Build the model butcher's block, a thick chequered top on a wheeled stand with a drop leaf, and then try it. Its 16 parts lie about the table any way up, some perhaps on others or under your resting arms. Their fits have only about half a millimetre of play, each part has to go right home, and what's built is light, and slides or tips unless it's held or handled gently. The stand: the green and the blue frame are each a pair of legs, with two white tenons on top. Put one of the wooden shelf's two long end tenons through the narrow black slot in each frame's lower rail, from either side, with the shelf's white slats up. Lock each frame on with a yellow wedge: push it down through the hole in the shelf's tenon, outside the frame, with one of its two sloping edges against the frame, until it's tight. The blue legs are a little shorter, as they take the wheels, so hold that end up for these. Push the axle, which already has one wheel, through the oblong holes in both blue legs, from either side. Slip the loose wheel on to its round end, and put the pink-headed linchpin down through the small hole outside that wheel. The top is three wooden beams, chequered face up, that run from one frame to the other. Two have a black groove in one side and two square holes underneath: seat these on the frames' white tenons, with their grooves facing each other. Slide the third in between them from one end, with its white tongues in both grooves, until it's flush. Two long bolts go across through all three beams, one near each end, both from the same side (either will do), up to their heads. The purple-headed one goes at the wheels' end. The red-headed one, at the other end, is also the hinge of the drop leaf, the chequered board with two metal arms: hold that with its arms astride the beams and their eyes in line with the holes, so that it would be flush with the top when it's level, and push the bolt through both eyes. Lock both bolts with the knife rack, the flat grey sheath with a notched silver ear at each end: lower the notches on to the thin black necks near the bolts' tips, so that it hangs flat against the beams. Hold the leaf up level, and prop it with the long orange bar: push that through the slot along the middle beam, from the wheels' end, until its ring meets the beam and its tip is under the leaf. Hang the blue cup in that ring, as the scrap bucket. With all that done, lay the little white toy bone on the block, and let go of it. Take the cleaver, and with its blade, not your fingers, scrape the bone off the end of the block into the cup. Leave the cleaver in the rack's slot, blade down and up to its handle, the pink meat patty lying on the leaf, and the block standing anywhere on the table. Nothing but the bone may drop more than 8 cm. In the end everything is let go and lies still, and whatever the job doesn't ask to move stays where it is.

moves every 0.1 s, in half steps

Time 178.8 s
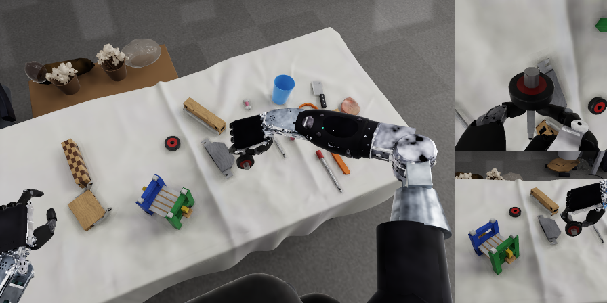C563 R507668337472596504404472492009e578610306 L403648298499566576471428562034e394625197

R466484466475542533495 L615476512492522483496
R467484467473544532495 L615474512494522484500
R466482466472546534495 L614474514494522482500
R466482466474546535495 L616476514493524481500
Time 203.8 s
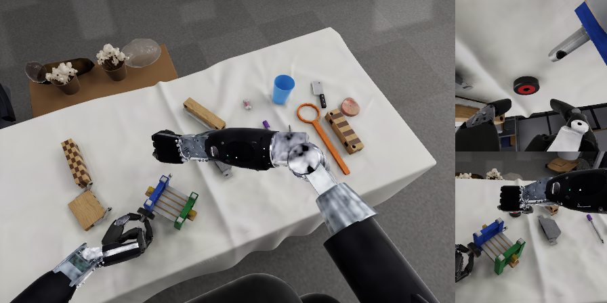C563 R460674346473574562405490470050e534615306 L445678296536534587587521455013e397632215

R496504522538486489507e489510495
R496516522527490493506
R495526519516494496505
R496530514
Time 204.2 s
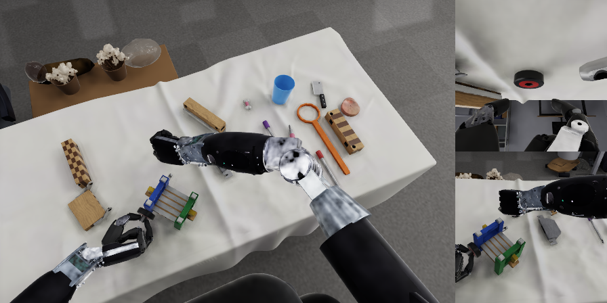C563 R458677350472564572407500463054e531618305 L445678296536534587587521455013e397632215

R498520506
R501508502
hold
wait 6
R499506502
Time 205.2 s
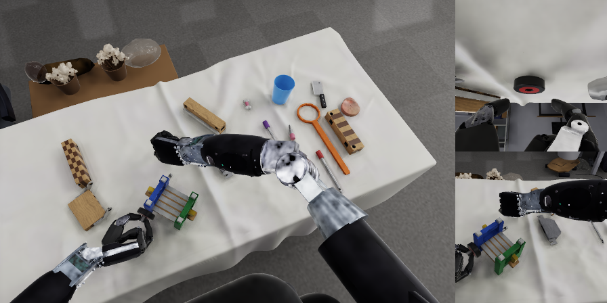C563 R458679351472564572407500463054e530620304 L445678296536534587587521455013e397632215

R499510504
R499512504
R497512503
R497510503
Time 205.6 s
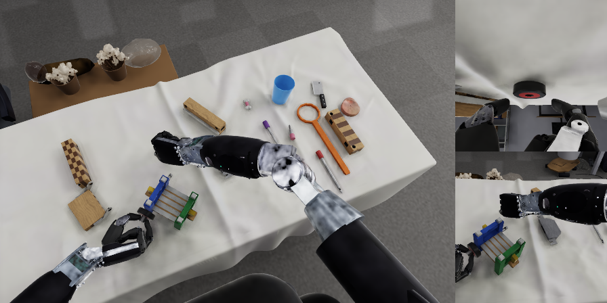C563 R458681351472564572407500463054e529622303 L445678296536534587587521455013e397632215

R499508504
R499508504
R499510504
R499510502498502499500
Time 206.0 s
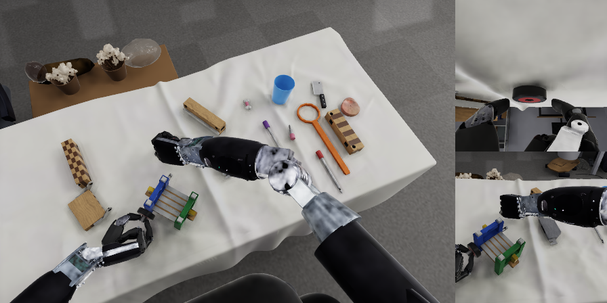C563 R458682352472564572407500463054e528623302 L445678296536534587587521455013e397632215

R499506502
R498504501
R498506501
R498508501
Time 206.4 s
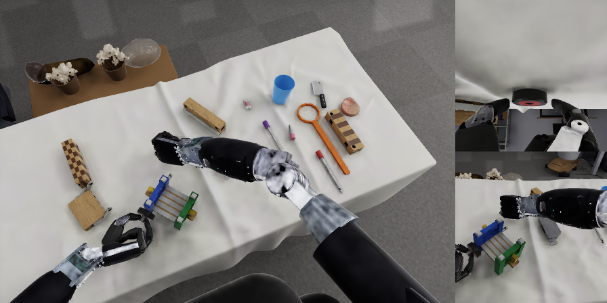C563 R458684353472564572407500464054e527625301 L445678296536534587587521455013e397632215

R499510504
R499508504
R499504502500500500496
hold
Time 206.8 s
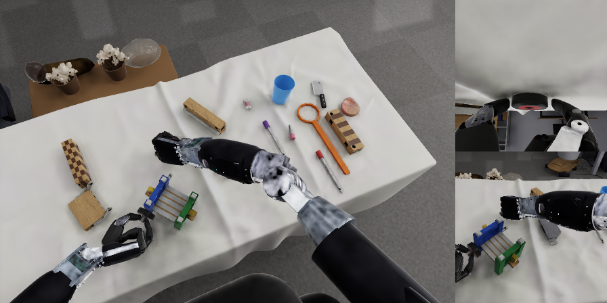C563 R457685353472564571407500464054e525627300 L445678296536534587587521455013e397632215

R500502500500500500493
R500502500500500500493
R500500500500500500460 Le498492506
R500500500500500500460 Le498492506
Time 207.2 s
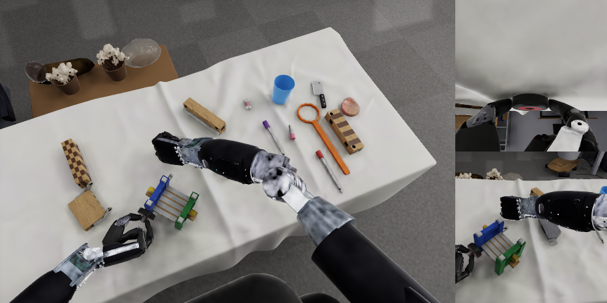C563 R457685353472564571407500464045e525627300 L446678296537534587587521455013e397631216

R500500500500500500460
R500500500500500500460
R500500500500500500460
hold
hold
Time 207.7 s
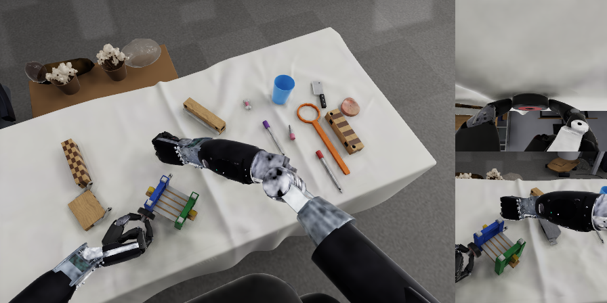C563 R457685353472564571407500464045e525627300 L446677296537534587587521455013e397631216

hold
hold
R500486500
R501470498
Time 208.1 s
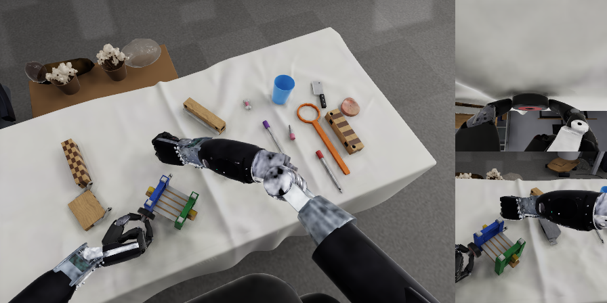C563 R458684353472564571407501463045e526625301 L446678296536534587587521455013e397631216

R503450495
R505440489
R502460494
R498486499
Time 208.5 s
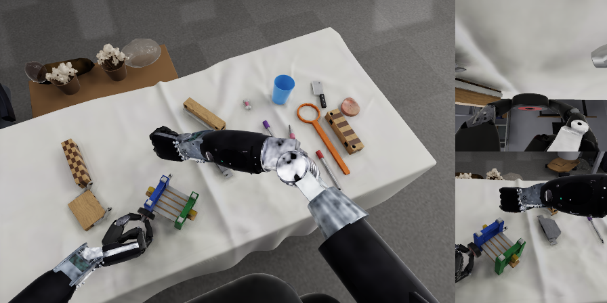C563 R458675352472564572407501463045e530618304 L446678296536534587587521455013e397631216

hold
hold
R540482496489504503490
R583466493476506504490
R611452504472510505490
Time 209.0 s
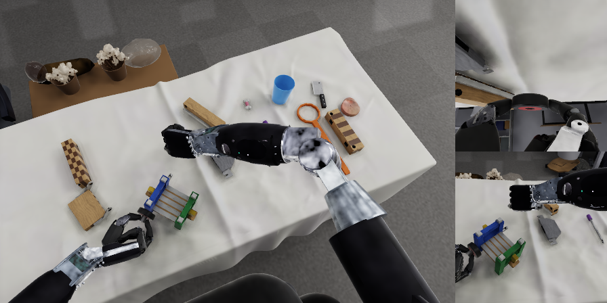C563 R469672350473572564406495466045e542612308 L446678296536534587587521455013e397631216

R614450499467512506490
R614448501461514506490
R613448503459514508490
R612446507457516507490
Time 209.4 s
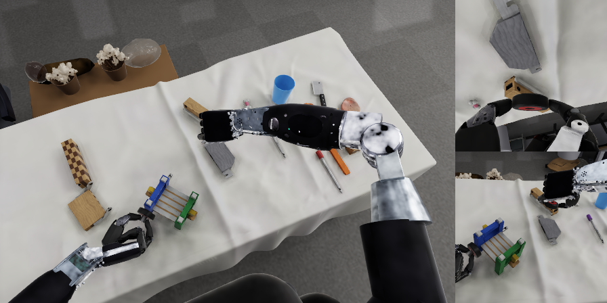C563 R493661350475587542404482479045e564603309 L446678296536534587587521455013e397631216

R611446509455516507490
R603444509454518509490e576488479
R595446507452518508490e563494480
R513490489450518508490
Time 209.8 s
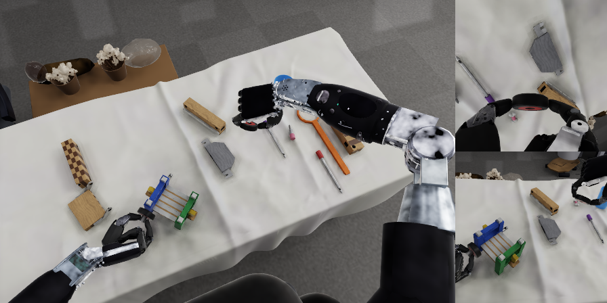C563 R511651350473596511404473499045e576601306 L446678296536534587587521455013e397631216

R431534471452518508490
R393556459450512508490
R396556464450514508490
R396556464455514507490
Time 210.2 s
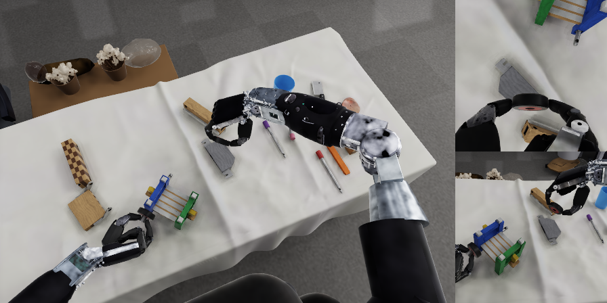C563 R491661343467592479407471521045e561611309 L446678296536534587587521455013e397631216

R396556464457512507490
R398554465459510506490
R400556463461510506490
R416546467465510505490e403566466
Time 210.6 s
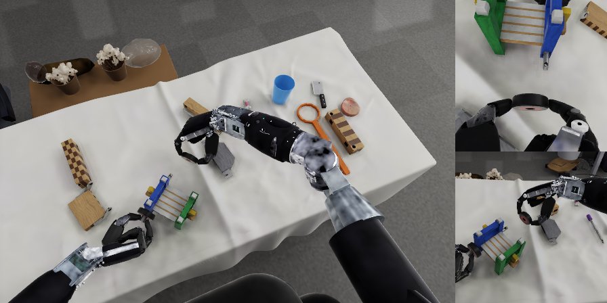C563 R473671337461582459410475535045e543624307 L446678296536534587587521455013e397631216

R433536470470508504490
R455524474481506503490
R470518473491504502490
R489508487
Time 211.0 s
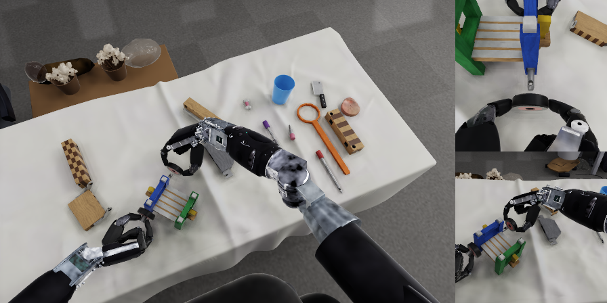C563 R463677331457575449412479543045e531631301 L446678296536534587587521455013e397631216

R497502495
hold
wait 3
R499498496496498501490
R496498491493498502490
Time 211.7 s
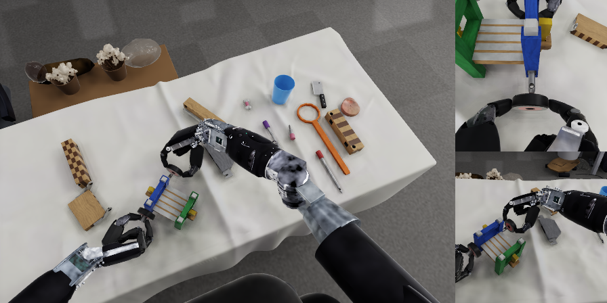C563 R462677330457573447412479543045e530631301 L446678296536534587587521455013e397631216

R495500495
hold
hold
hold
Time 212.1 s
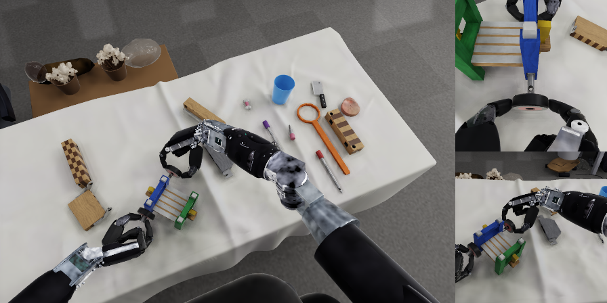C563 R462677330457573446412479543045e530631301 L446678296536534587587521455013e397631216

hold
R501498498
hold
hold
hold
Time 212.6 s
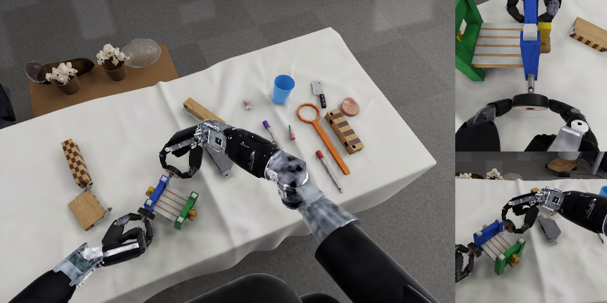C563 R462677329457572446412479543045e531631301 L446678296536534587587521455013e397631216

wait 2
R499500498
R498500493
R496500491
R498502493
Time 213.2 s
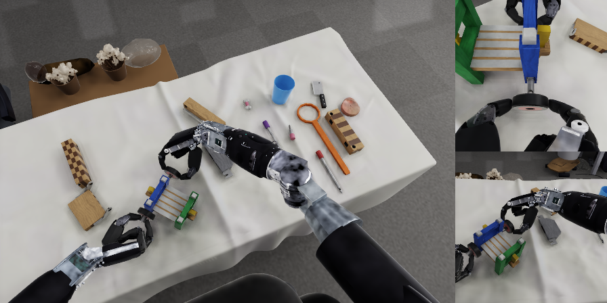C563 R461676328456572446412479543045e532631302 L446677296537534587587521455013e397631216

R496502491501498498490
R496500491
R498500493
hold
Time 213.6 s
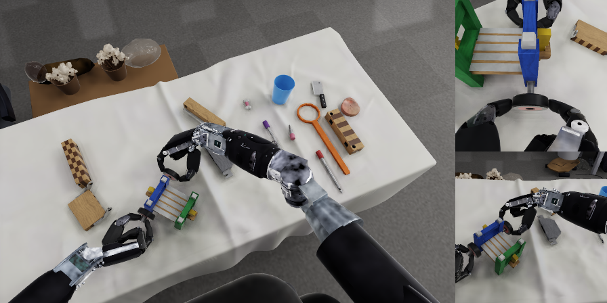C563 R461677327457573446412480542045e532631302 L446678296537534587587521455013e397631216

hold
hold
R497500495
R496500491
R496500491
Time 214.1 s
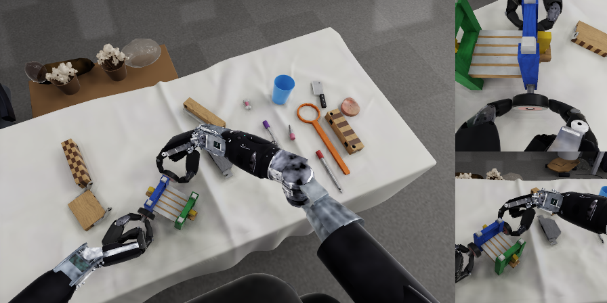C563 R460677326457573446412480542045e533631302 L446678296537534587587521455013e397631216

R496500493
R496500491
R496500491
R498500493
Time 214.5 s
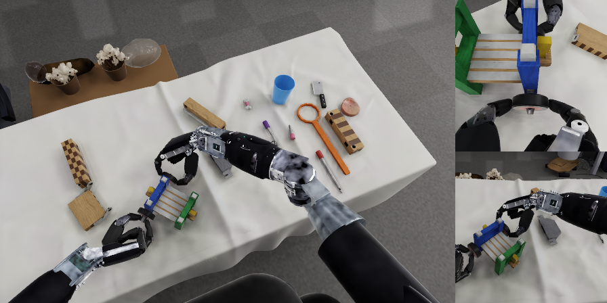C563 R459677324457573446412480542045e534631302 L446678296537534587587521455013e397631216

R496500493
R496500493
R496500493
R498500493
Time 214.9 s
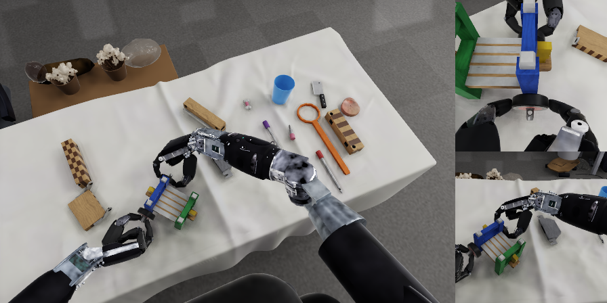C563 R459677323458573446412480542045e534631303 L446678296537534587587521455013e397631216

R498500493
R496500491
R494500490
R496500491
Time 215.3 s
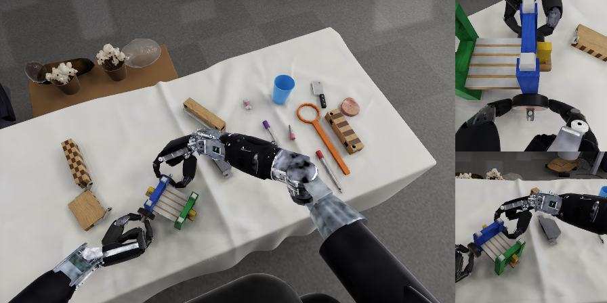C563 R459677323457573447412480543045e535631303 L445678296536534587587521455013e396631216

R496500491
R496500491
R496500491
R496500491
R496500491
R496500493
R496500493
R496500491
R496500493
R496500493
R496500493
R496500493
R499500496
R500500500
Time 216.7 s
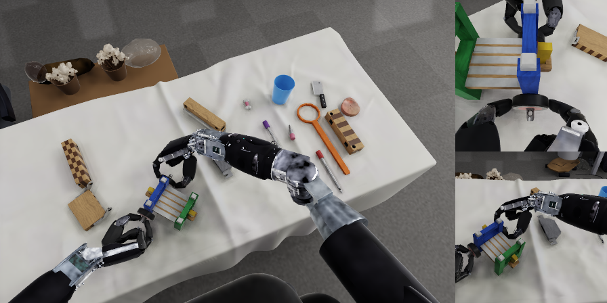C563 R459677322457573447412480543045e535631303 L445678296536534587587521455013e396631216

hold
hold
hold
hold
R498502499499500496490 L499502502497500495492
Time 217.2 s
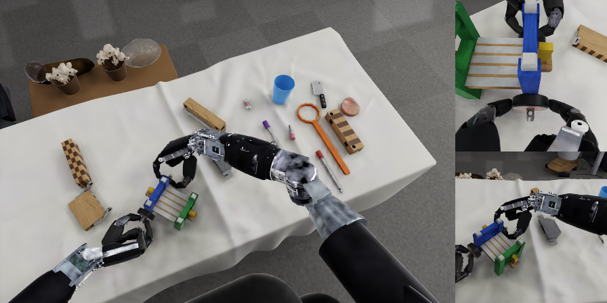C563 R459677322458573446412480542045e535631303 L445678296536534587587521455013e396631216

R496506499 L498506501496500491492
R496508501497500495490 L498508501496500491492
R498506499 L498506501498500493492
R496504501 L498504501498500493492
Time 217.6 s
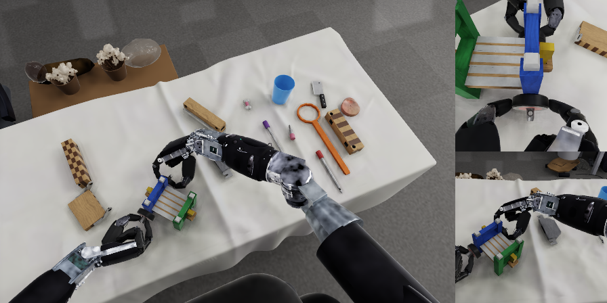C563 R458678323460574445411483543045e532632302 L445679296539534586588514455013e397632216

R496506501497500495490 L498506501496500491492
R496508501498500493490 L498508501496500491492
R498504501 L498504501498500493492
R498504501499500498490 L498504501498500493492
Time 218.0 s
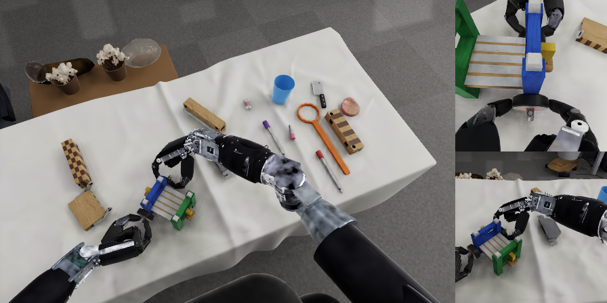C563 R458679323462574444411486543045e529632300 L444680296541534585589508454013e397633216

R498506501497500495490 L498506501496500491492e500496508
R496508501498500493490 L496508501494500490492e501494511
R498504501 L498504501
hold
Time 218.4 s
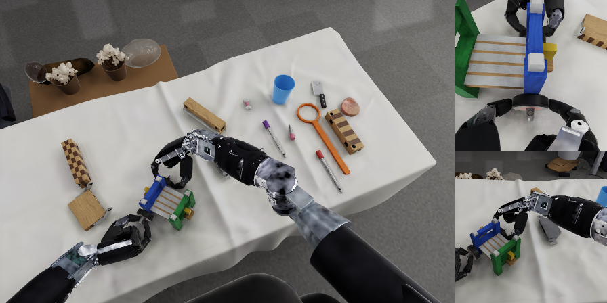C563 R457681323464574444410490543045e525633298 L444682296542534584589502454013e397633217

hold
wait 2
R500500500498500499516
R500500500498500499516
R500500500500500500511
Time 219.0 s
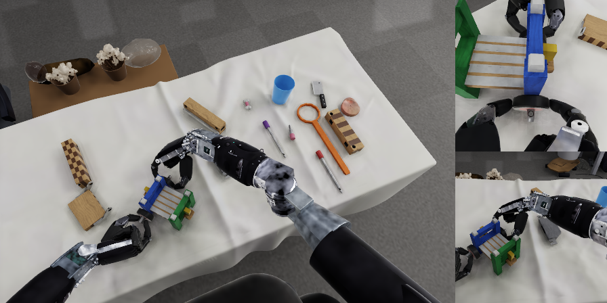C563 R457681323465574443410490542047e525633298 L444681297542534584589502454013e397633218

R499500502500500500505
R501500504
hold
hold
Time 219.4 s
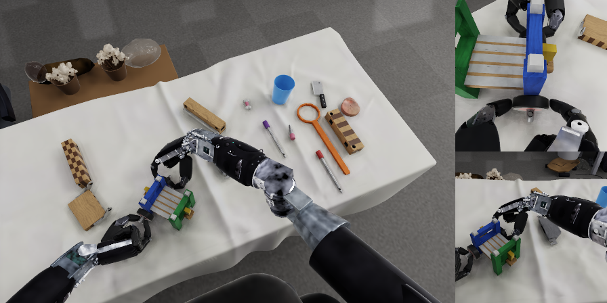C563 R457681323465574443410490542048e525633298 L444681297542534584589502454013e397633218

R503492503
R505484505
R509464515
R511448520
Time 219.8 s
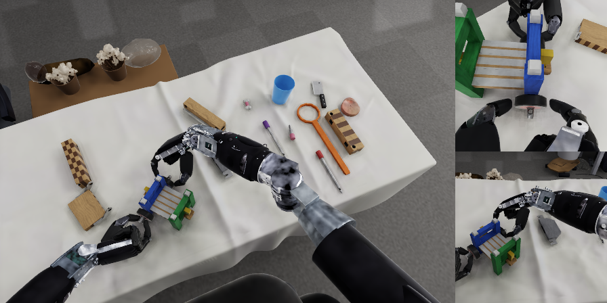C563 R458675324465574442410491542048e528631300 L444681297542534584589502454013e397633218

R509464515
R503490505
hold
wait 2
L500502500500500500518
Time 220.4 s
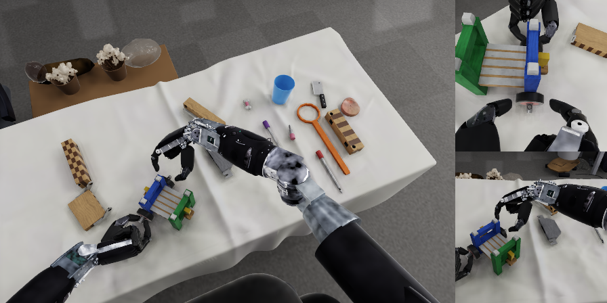C563 R459672326465574443410490542048e530628302 L444681297542534584589502454014e397633218

L500502500500500500518
L500500500500500500512
hold
hold
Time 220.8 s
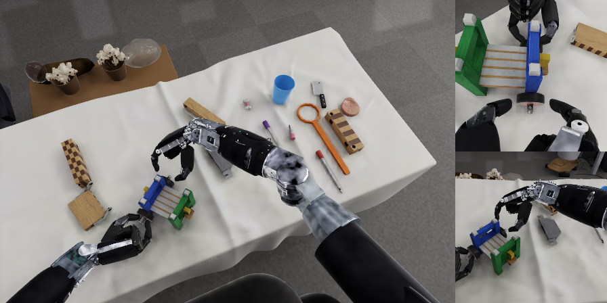C563 R459672326465574443410490543048e530629302 L444681297542534584589502454019e398633218

hold
L497494495
L494486490
L487468478
L483454469
